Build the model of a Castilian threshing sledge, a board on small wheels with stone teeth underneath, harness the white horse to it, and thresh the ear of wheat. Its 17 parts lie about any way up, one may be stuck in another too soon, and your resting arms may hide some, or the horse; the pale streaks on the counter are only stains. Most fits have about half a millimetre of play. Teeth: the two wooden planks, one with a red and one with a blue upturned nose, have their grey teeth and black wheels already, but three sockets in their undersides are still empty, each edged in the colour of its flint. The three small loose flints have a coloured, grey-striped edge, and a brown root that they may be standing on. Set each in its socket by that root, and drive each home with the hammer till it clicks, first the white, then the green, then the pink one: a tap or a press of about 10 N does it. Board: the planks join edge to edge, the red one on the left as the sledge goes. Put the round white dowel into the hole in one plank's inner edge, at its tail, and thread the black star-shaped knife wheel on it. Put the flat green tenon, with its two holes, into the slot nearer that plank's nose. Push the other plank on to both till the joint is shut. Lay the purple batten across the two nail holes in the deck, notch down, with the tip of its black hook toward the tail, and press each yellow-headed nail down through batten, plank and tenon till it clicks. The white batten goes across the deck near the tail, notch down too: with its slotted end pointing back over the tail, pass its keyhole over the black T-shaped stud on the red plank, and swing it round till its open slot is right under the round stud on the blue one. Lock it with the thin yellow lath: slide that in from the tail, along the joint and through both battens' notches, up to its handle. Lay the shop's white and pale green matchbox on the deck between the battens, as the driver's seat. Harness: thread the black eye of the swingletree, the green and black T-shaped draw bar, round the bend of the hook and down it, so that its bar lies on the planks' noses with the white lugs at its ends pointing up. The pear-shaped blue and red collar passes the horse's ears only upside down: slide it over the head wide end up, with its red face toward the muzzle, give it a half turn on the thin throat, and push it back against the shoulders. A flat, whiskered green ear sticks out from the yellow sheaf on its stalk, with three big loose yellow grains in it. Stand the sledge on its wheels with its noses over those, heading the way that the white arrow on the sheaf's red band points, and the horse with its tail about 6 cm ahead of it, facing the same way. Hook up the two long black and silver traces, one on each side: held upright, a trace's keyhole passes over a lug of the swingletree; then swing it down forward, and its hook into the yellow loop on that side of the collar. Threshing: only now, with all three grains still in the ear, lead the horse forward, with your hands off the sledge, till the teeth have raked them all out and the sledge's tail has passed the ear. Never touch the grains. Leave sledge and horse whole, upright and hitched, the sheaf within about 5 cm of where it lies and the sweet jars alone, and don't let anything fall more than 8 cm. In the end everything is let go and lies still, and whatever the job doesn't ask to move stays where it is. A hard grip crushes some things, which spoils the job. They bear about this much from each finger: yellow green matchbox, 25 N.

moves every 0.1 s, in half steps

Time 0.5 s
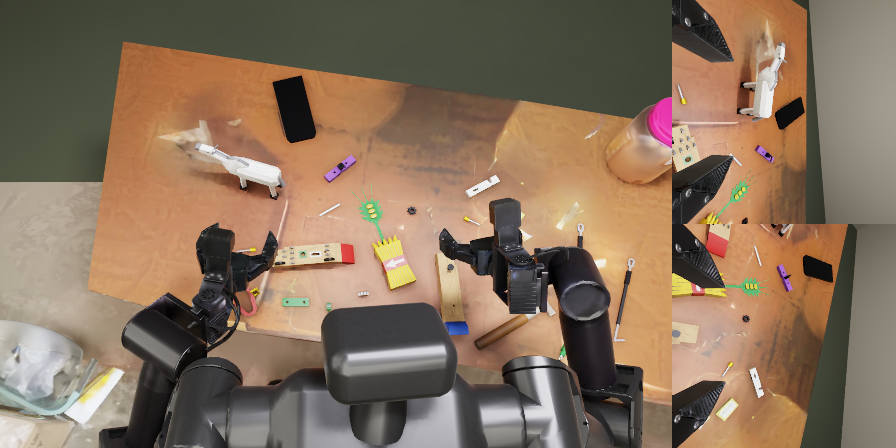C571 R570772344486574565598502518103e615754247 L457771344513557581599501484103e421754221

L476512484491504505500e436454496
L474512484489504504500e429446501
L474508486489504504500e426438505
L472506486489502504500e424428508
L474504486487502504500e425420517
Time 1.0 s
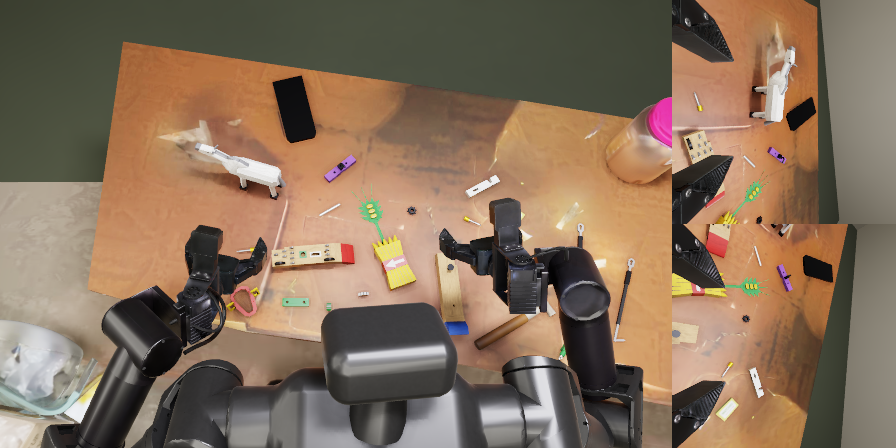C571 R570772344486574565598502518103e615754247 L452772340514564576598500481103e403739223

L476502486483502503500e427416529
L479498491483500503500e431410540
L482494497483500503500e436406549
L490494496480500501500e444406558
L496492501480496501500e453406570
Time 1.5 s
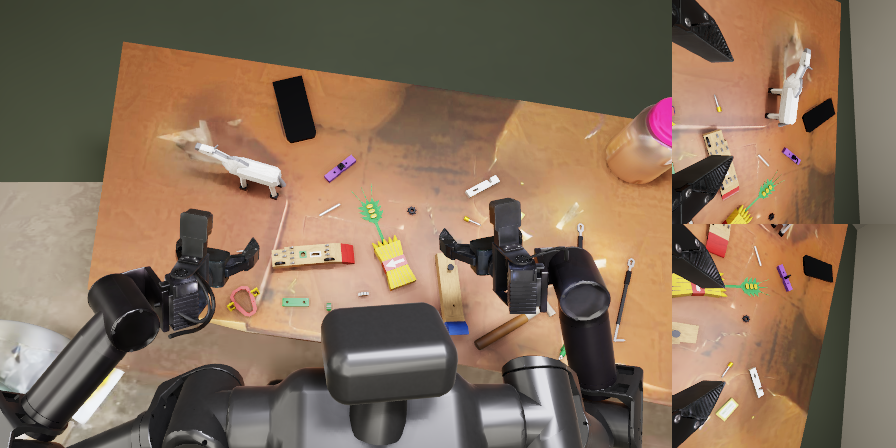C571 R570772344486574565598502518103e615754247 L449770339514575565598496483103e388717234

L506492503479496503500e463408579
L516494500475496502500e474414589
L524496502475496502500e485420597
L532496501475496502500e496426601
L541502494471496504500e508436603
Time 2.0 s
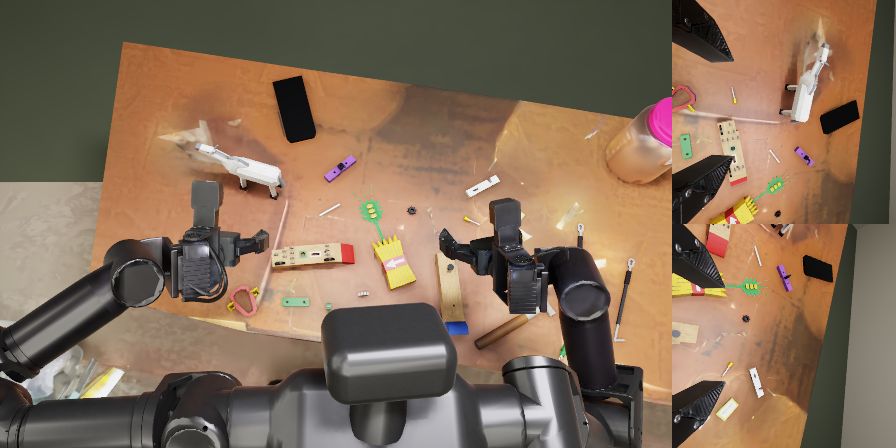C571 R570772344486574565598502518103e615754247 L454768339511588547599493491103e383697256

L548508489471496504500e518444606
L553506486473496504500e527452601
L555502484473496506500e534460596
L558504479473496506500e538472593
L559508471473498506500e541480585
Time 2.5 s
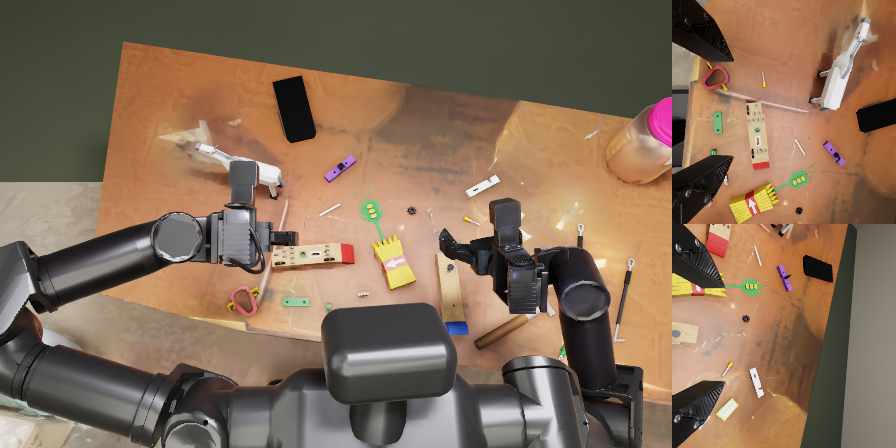C571 R570772344486574565598502518103e615754247 L466768334506596526600494498103e389687279

L556510466475498506500e543486575
L552508466477500506500e542490567
L548506465479500505500e540494557
L541504470481500503500e535498546
L531504472485500504500e529500537
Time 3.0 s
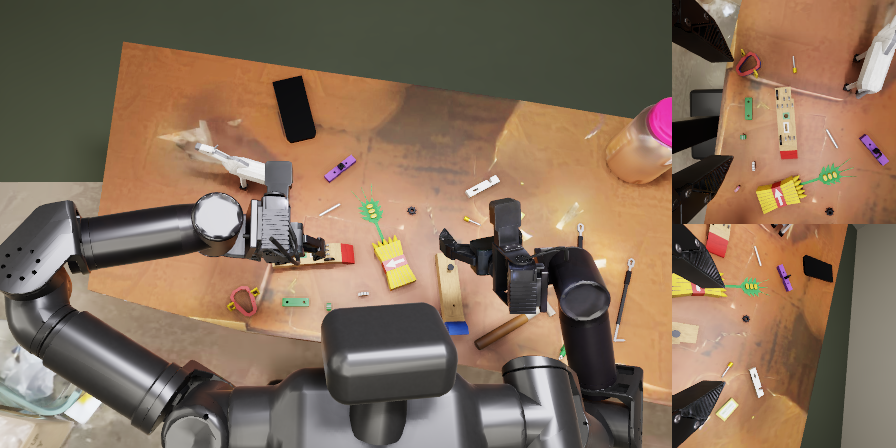C571 R570772344486574565598502518103e615754247 L479770325501600504600499501103e399685295

L521502479489500504500e522502526
L514502486493500503500e514502516
L507502497e507500507
hold
hold
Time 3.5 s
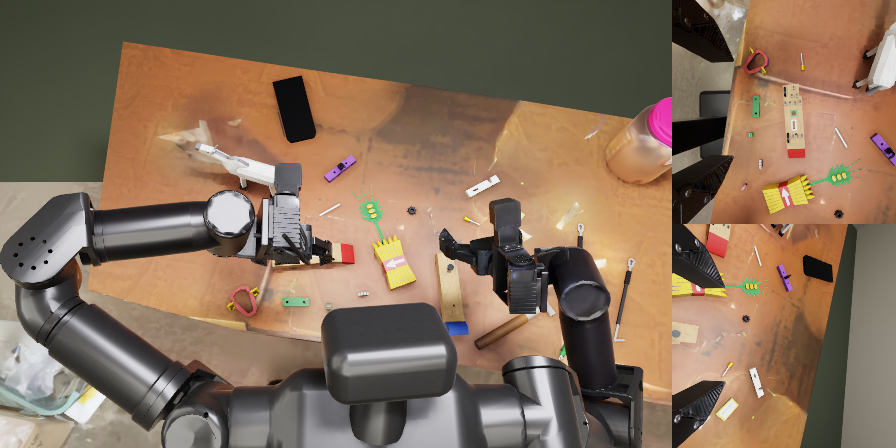C571 R570772344486574565598502518103e616754248 L482770323500600500600500501103e402685298

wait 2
R496500499500498500500e504496503
R486498498498492500500e516488513
R477496494494484497500e534472528
R472498487488478496500e550456542
R479502480483476493500e559440548
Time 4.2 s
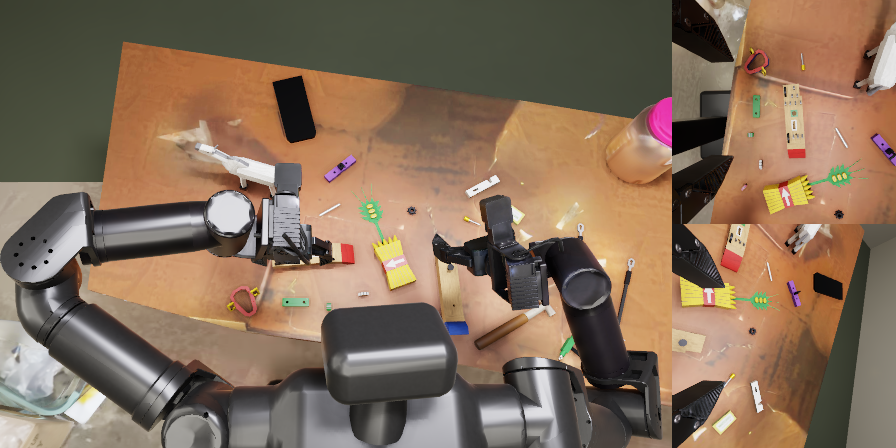C571 R565772341478579558595504531103e623747253 L482770323500600500600500501103e402685298

R492506474479476491500e565424551
R511510467474478488500e568406547
R535512459468486485500e567392541
R561510457466496483500e562380530
R584504454465506480500e554372515
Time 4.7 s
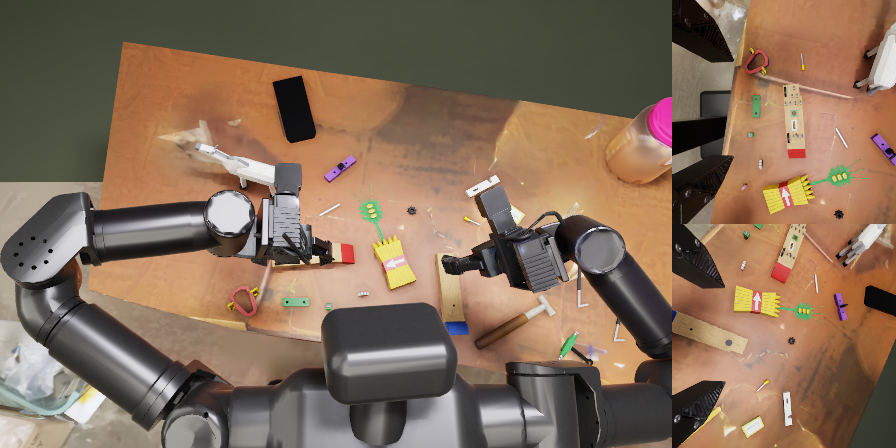C571 R571774330481593530591505541103e639722262 L482770323500600500600500501103e402685298

R602494455465516480500e544370503
R611484461466524483500e532372489
R611474463470532485500e522380477
R608468468478536486500e513392466
R595466472483536489500e506408462
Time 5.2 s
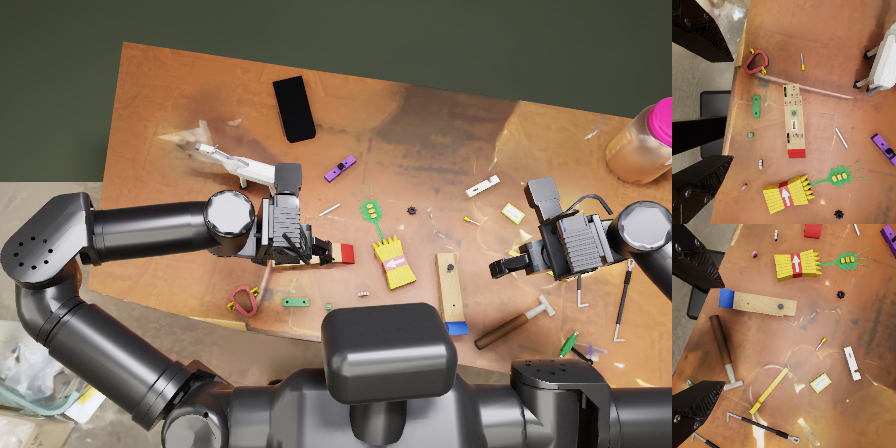C571 R594770320495600507598503520103e646694259 L482770323500600500600500501103e402685298

R580464478487534492500e500426464
R559472483491526495500e498446473
R536486487495516495500e499470484
R515494496498508498500e499488492
R504498501
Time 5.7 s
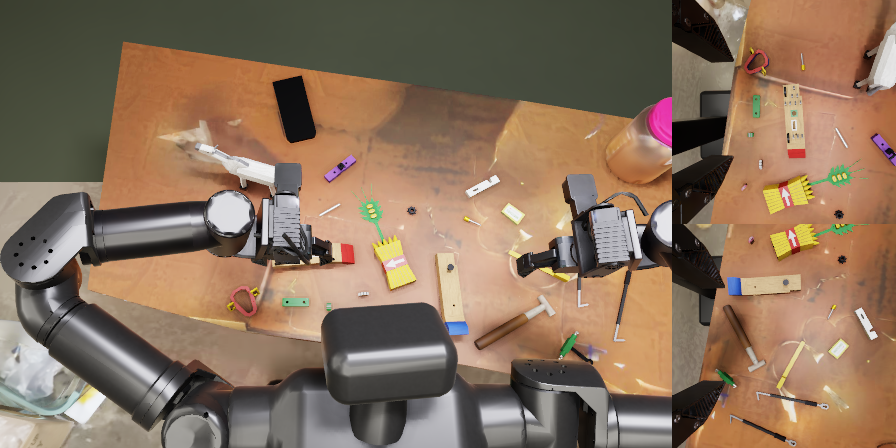C571 R606765316500600500600500501103e646683253 L482770323500600500600500501103e402685298

hold
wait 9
R498504500e500502500
R493512505502500502500e502510502
R486526510503500505500e503520507
R477540517505498507500e502530510
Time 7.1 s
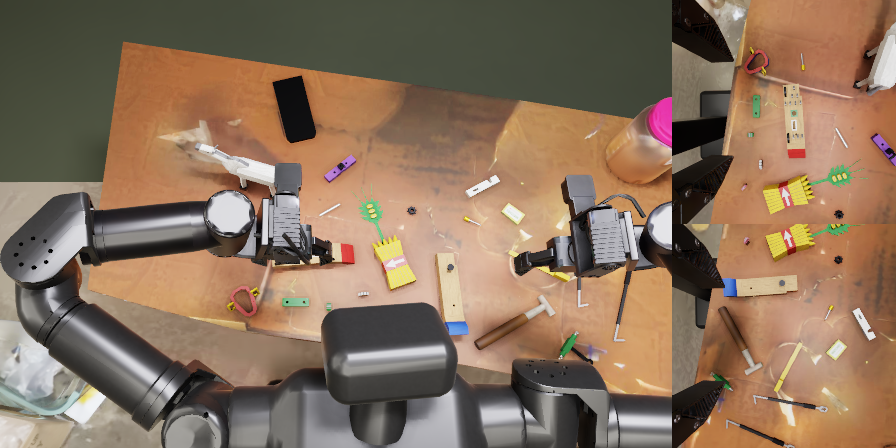C571 R605768318498600502600502500103e646685254 L482770323500600500600500501103e402685298

R466552523507498509500e502538514
R455560527508496511500e501544520
R442564532510492514500e500550526
R429566540512490514500e497552534
R418566546514486514500e491554543
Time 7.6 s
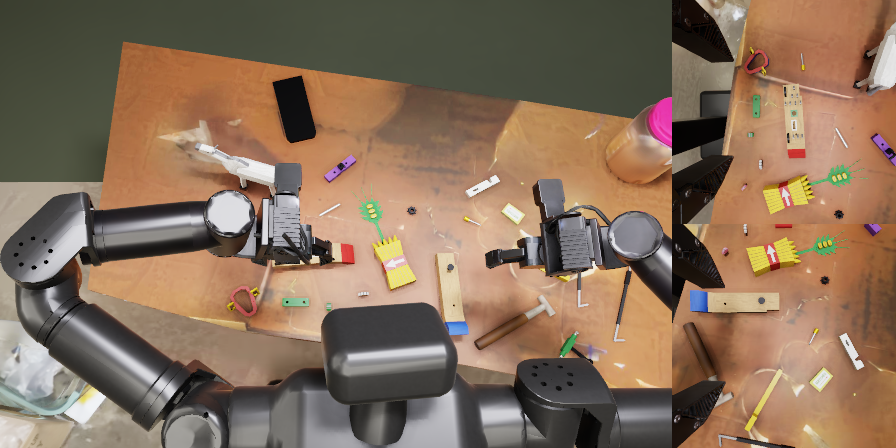C571 R592784327487599512599512505103e645696260 L482770323500600500600500501103e402685298

R404566546516480515500e488554549
R390564542516474515500e483550556
R378556542520468515500e478542563
R372544543524462514500e473534567
R368536530524456512500e469528570
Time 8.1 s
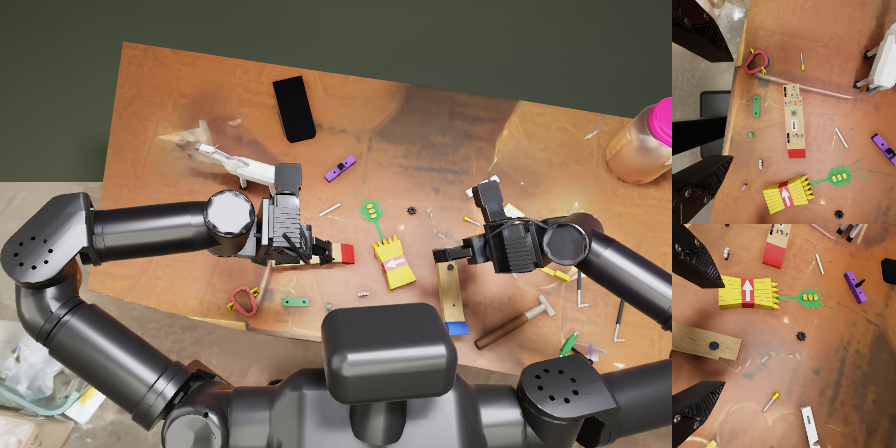C571 R564799339470592524592520534103e640707274 L482770323500600500600500501103e402685298

R363528519522452512500e464518573
R366520505523448510500e462508575
R374516492523442508500e460498573
R386514476521438505500e459490569
R403514463520438503500e458482564
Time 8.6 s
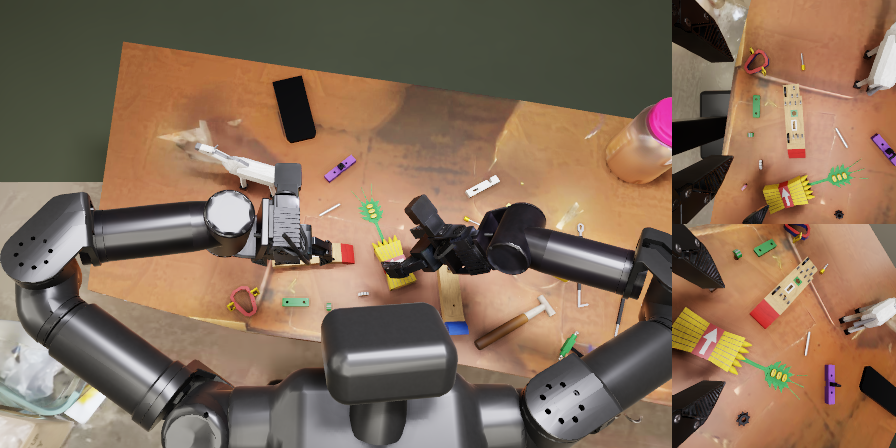C571 R533804338450584523561515578103e631708292 L482770323500600500600500501103e402685298

R423514452518440501500e459476558
R444518445517440497500e459470554
R465520442513442494500e460468548
R481520440509446491500e463468541
R498520445507452491500e468468534
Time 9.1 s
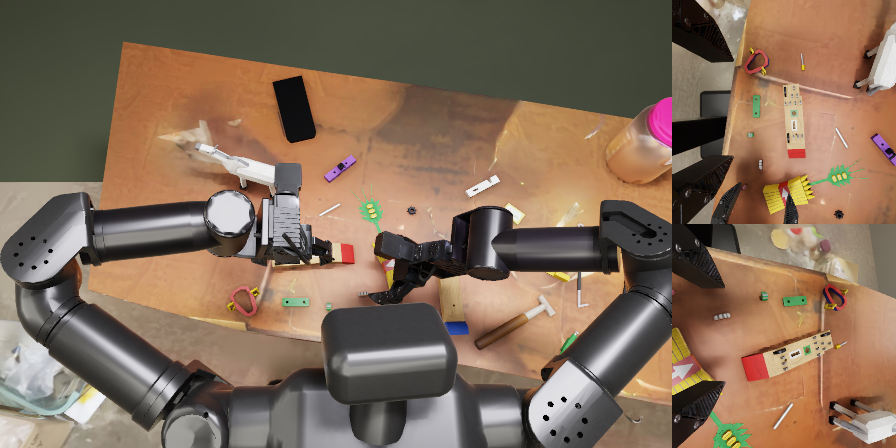C571 R522809324445584505515503599103e622701304 L482770323500600500600500501103e402685298

R507518453505458491500e473470528
R514518464505466491500e477474521
R512512474503476494500e483480516
R509506483501486496500e491488509
R503502494502494498500e495494503
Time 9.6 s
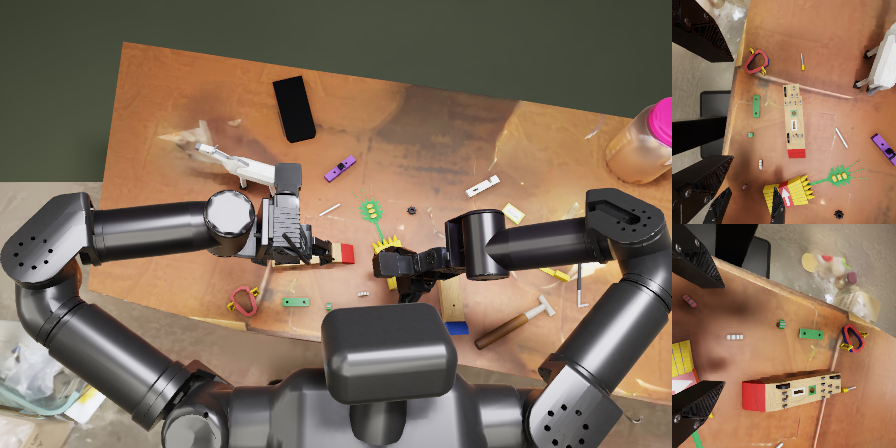C571 R524812317449586496493501600103e618696308 L482770323500600500600500501103e402685298

hold
hold
hold
hold
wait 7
R494510501500500500460
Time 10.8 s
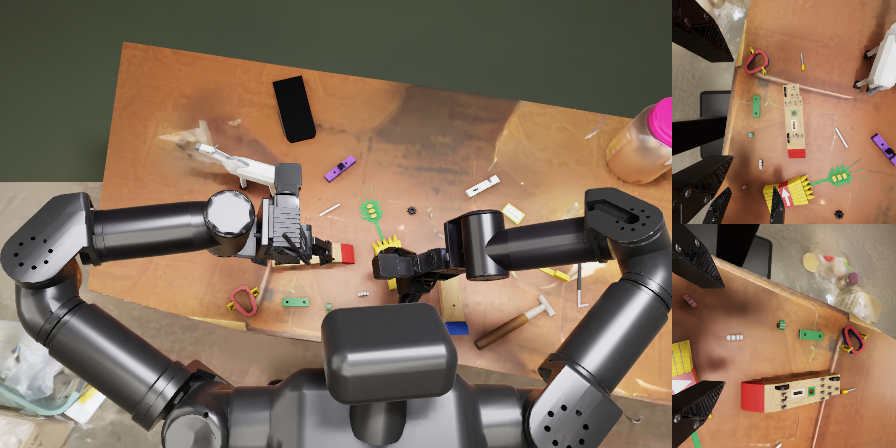C571 R524812317450586496492500600103e617696308 L482770323500600500600500501103e402685298

R490518500500500500460
R488522500498500500460
R488520500498500500460
R492512501500500500466
R494512499500500500477
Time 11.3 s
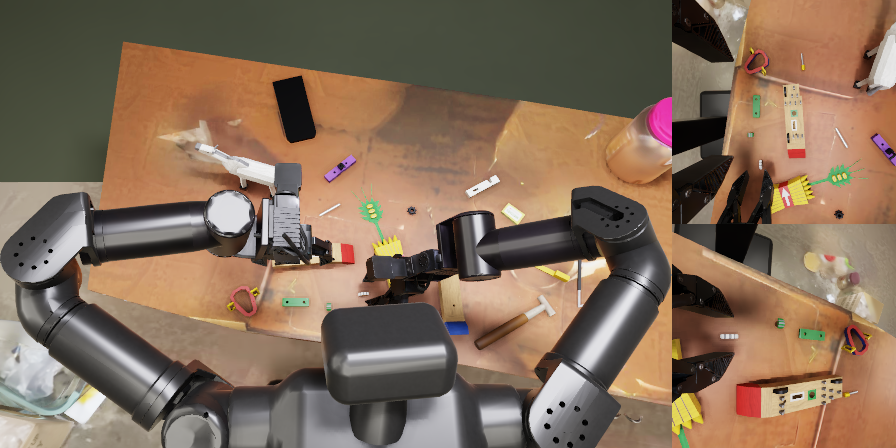C571 R522816317450586496491500600040e614699310 L482770323500600500600500501103e402685298

R492514501500500500489
R492514501
R492512499
R494512501
R494512501
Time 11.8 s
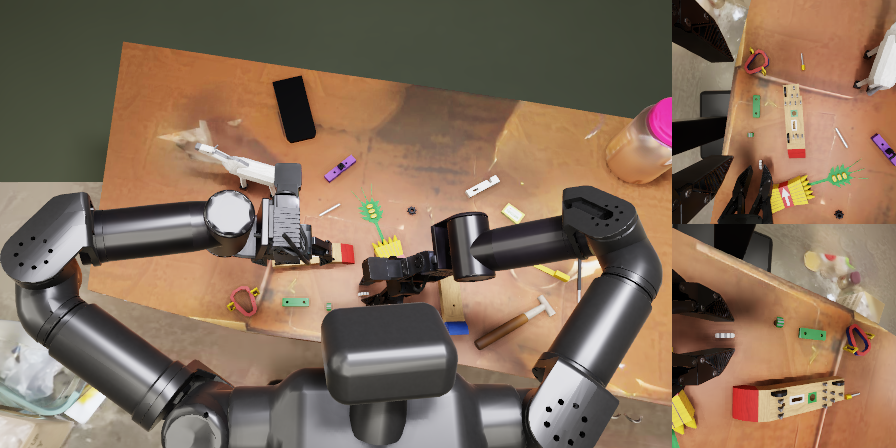C571 R520819318450586496491500600033e612701311 L482770323500600500600500501103e402685298

R494510501
R496508499
R496508499
R498508500
R498508500
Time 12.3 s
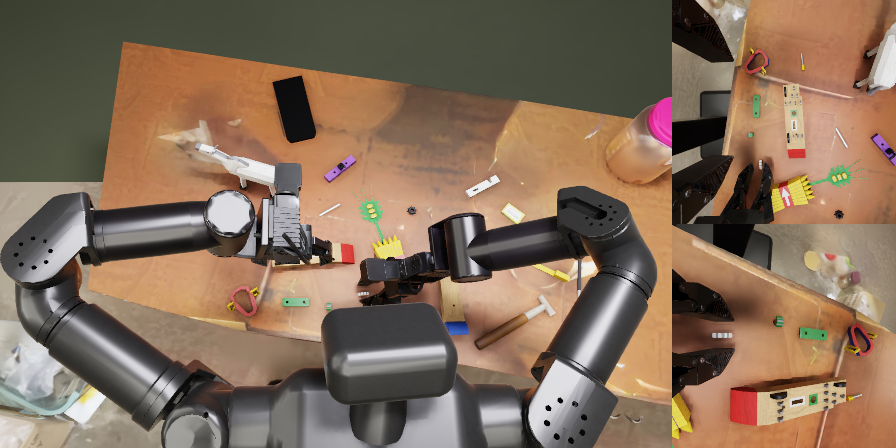C571 R519821318450586496491500600033e610703312 L482770323500600500600500501103e402685298

R498508500
R498508500
R498506500
R498506502
R498508502
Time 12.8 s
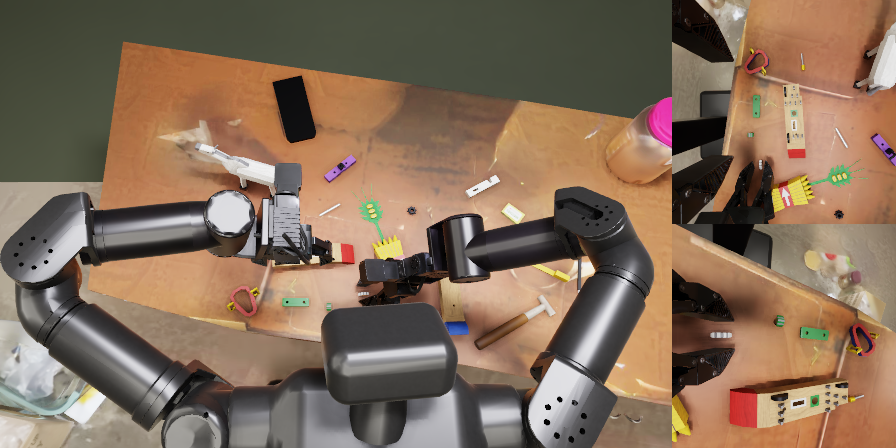C571 R519822318450586496491500600033e610704312 L482770323500600500600500501103e402685298

R498510500
R498510500
R498508500
R498506500
R498504500498498500467
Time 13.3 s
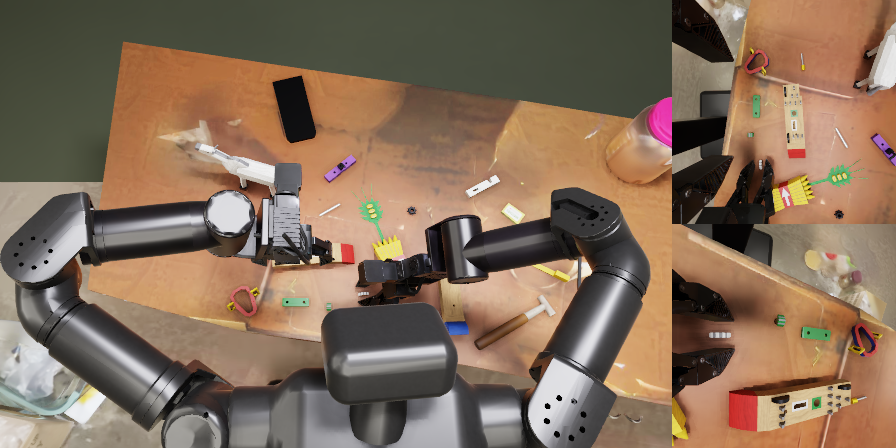C571 R518824317450586496491500600033e609705312 L482770323500600500600500501103e402685298

R500502500500498500467
R500500502500500500478
R500500500500502500495
R502502500500502500495
R502500498498500500495
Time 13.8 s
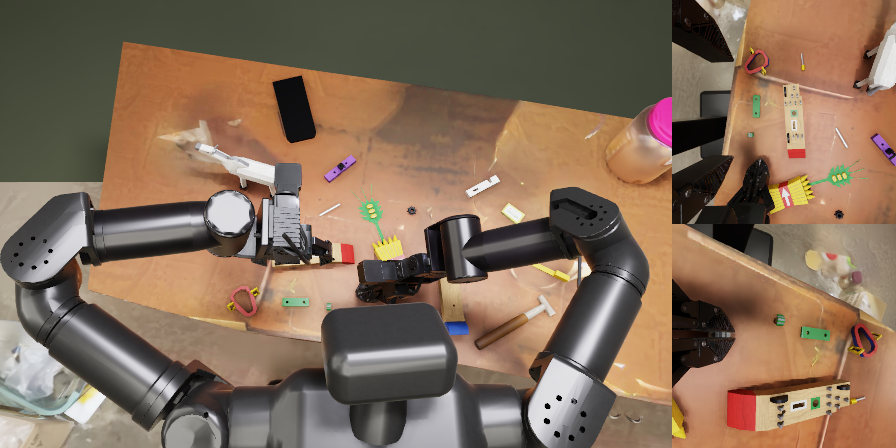C571 R518824318450586496490499600006e609705313 L482770323500600500600500501103e402685298

R502502498
hold
hold
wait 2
R500470500
R500438500
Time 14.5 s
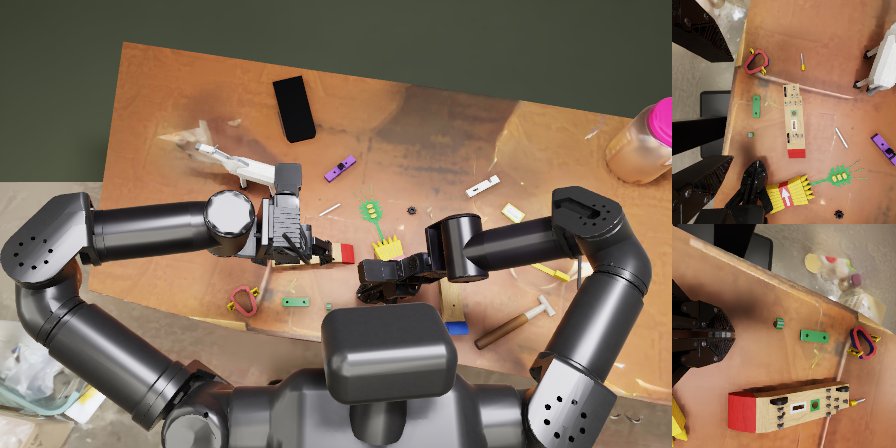C571 R518822317450587494490501600006e609704313 L482770323500600500600500501103e402685298

R499420506
R499418508
R499450506
R499482506
hold
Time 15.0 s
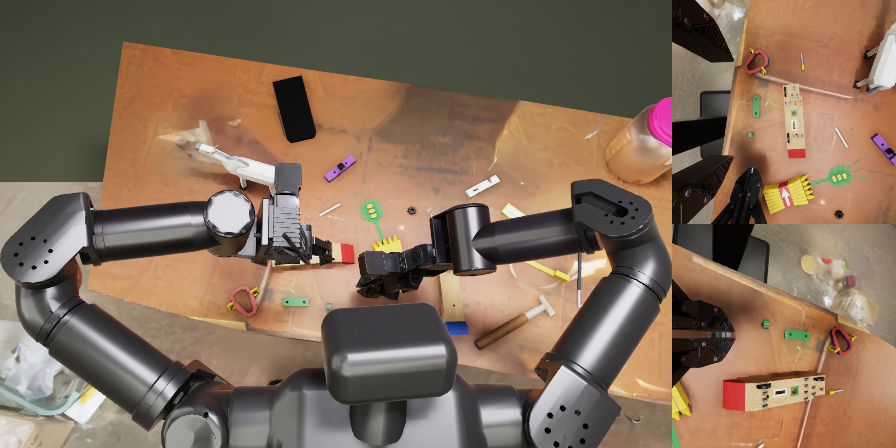C571 R517808317450586495490500599006e613695311 L482770323500600500600500501103e402684298

hold
Le500496498
L496498499500504500500e500484498
L488496500502508502500e501466494
L477494505504508503500e504450488
L467490505503508505500e503436482
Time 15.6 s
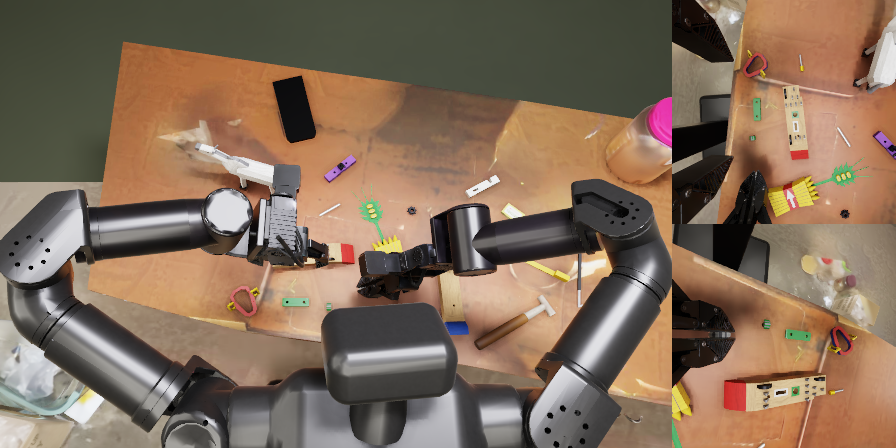C571 R518808317450586495490500600006e613695311 L479770322499600500600501496103e403677296

L454484507503508507500e504426474
L446478508503506507500e504420464
L438472509e503420454
L434468506502496502500e502422446
L434464506502492502500e501428439
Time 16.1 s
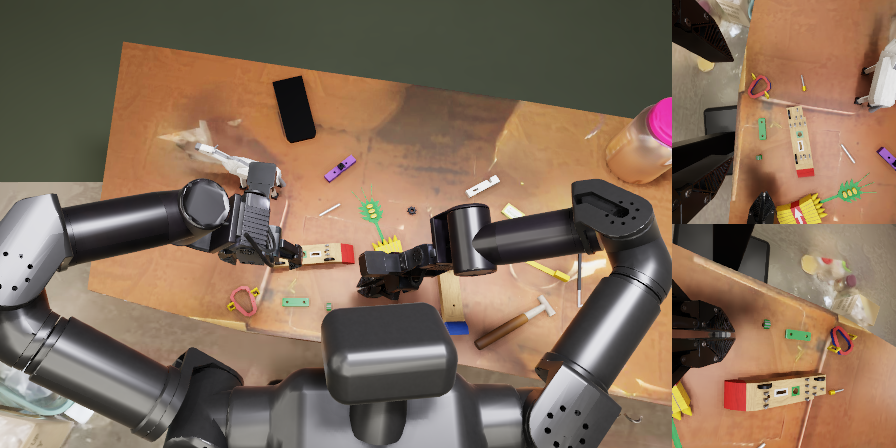C571 R518808317450586495490500600006e613695311 L466765321497600499600503493103e403659287

L437462504504490501500e502436436
L445462500502490498500e502446436
L456466499502490498500e501458443
L467472501503492496500e501470456
L480482499502494498500e499482469
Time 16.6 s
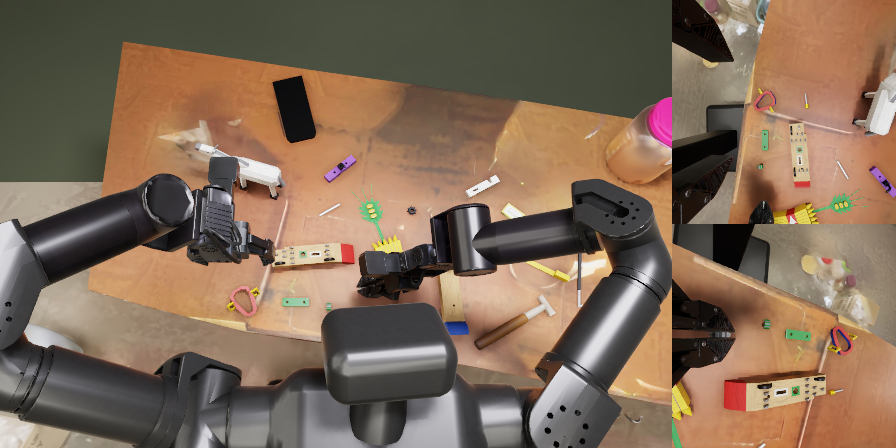C571 R518808317450586495490500600006e613695311 L455758320499600499600501500103e404648274

L490492502e500492486
hold
hold
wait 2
R492494511502498498495e491498505
R474478536505498493495e471492518
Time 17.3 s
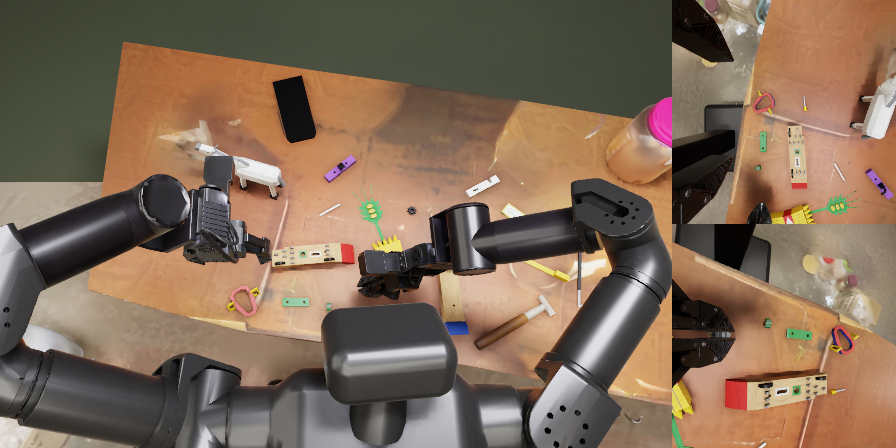C571 R518808319452587495490500600006e611694312 L454758320499600500600501501103e404647273

R444456558508498487495e444486532
R424434559508496487495e429482538
R421430540505496491495e432482532
R442446523503498496495e453488519
R470474510e478496509
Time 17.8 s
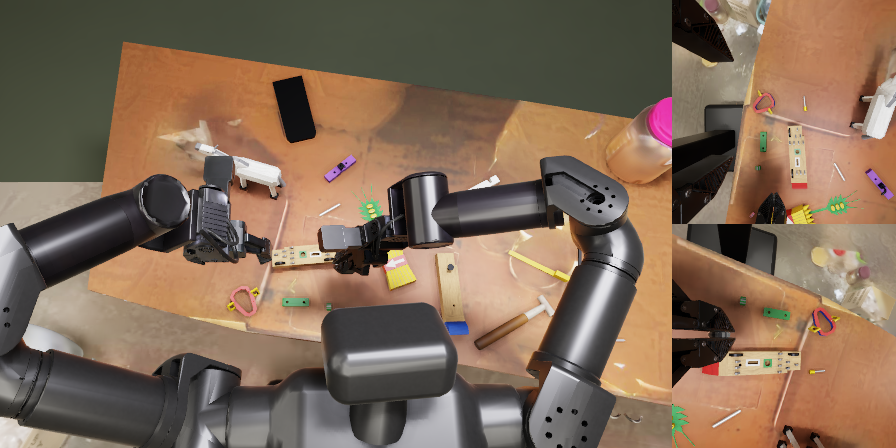C571 R504795328460592498489498599006e599691318 L454758320499600500600501501103e404647273

R491494505
hold
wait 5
R493508505e489506504
R478528523501500496495e468522511
R459550540499502496495e442542519
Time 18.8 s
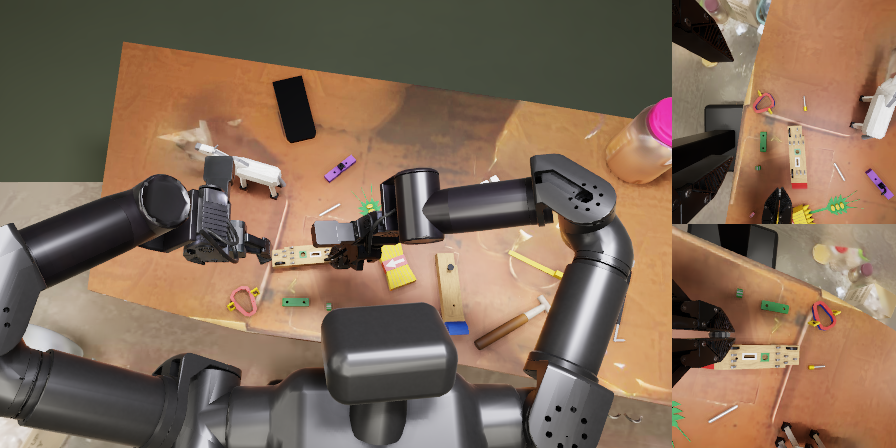C571 R502797331461592498489497599006e596692320 L454758320499600500600501501103e404647273

R445562544497502495495e426554519
R442566537497504495495e423560512
R445558526e432554506
R464540513e455538501
R483518503e482516499
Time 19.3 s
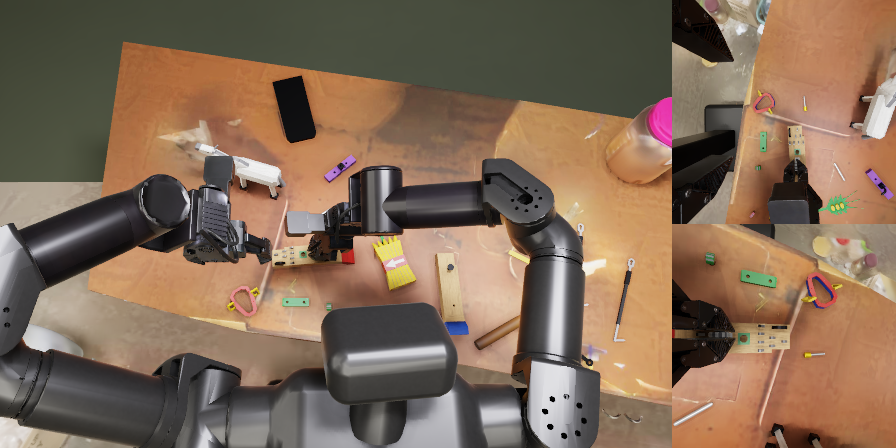C571 R490811340464593497491500600006e579705322 L454758320499600500600501501103e404647273

R496504501
hold
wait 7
R500502502498502510495
R502504502497502522495
R508508499498502516495
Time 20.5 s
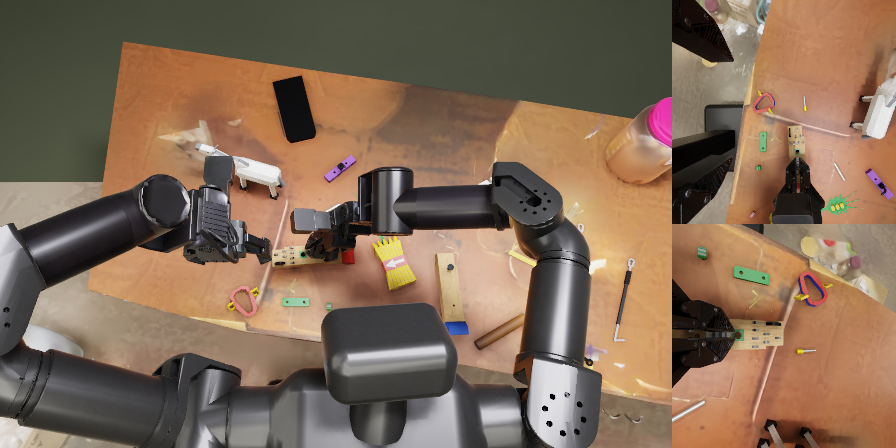C571 R489811341455589497491499600006e584707321 L454758320499600500600501501103e404647273

R509510495498500516495
R501504496496500524495
R510510498496502516495
R509510497498502516495
R500504498499500522495
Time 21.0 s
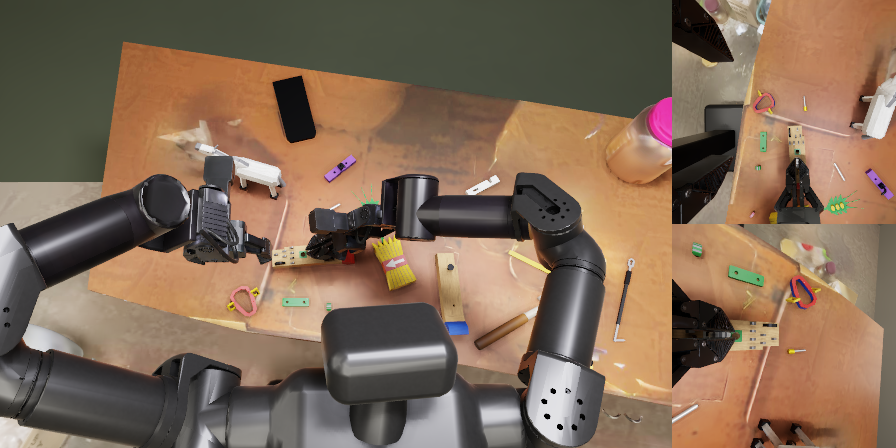C571 R488812341440580495491499600006e593712318 L454758320499600500600501501103e404647273

R510510500496502514495
R506510499
R500504500
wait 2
R498502498
hold
R500502500
R502502500
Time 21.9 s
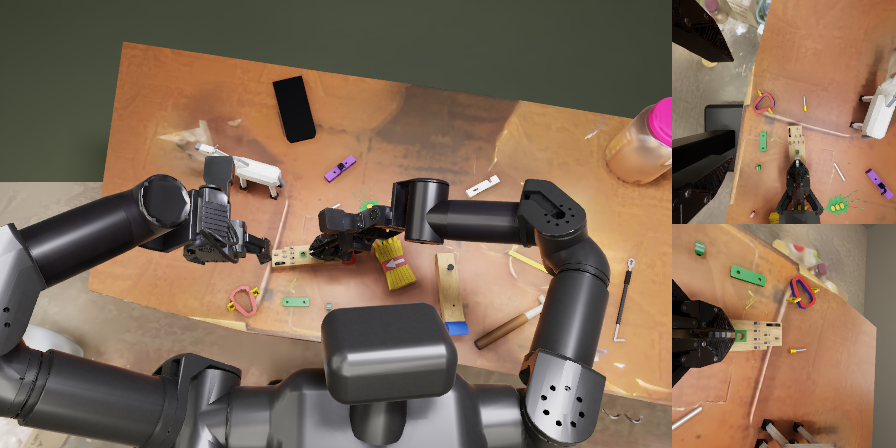C571 R490813341437578495492500600006e596715316 L454758320499600500600501501103e404647273

R504502501
R504502499
R504502501
R502502500
R502504498
R500504498500500498495
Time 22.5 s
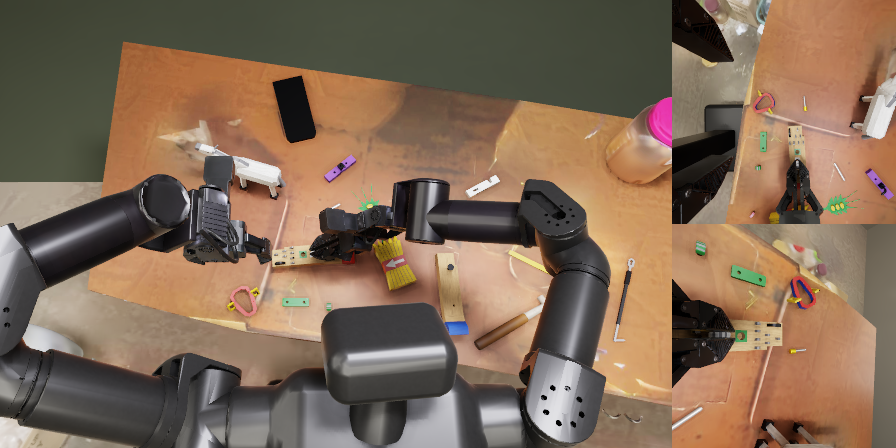C571 R490814341437577495492500600006e596715316 L454758320499600500600501501103e404647273

R500504500501500494495
R500504500501500492495
R496500499501500492495
R496500497501500492495
R496498497501500492495
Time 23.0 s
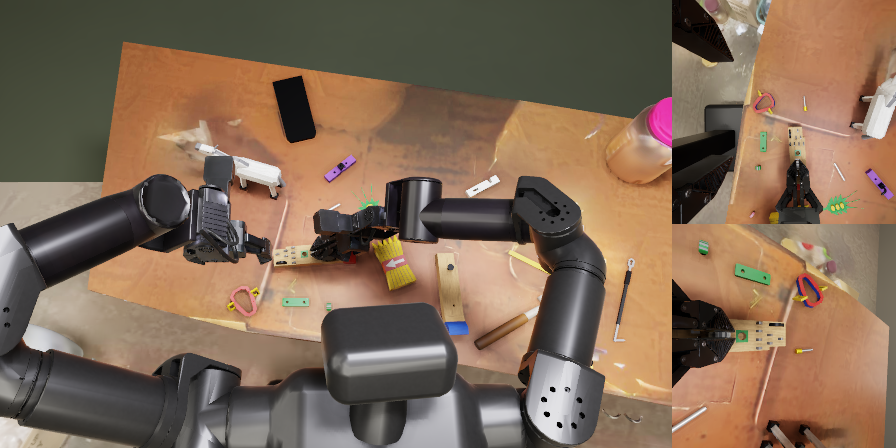C571 R491815341443582496492500600006e593713318 L454758320499600500600501501103e404647273

R494498499501500492495
R494500499501500492495
R494500499501500492495
R496500499499500492495
R496500499499498492495
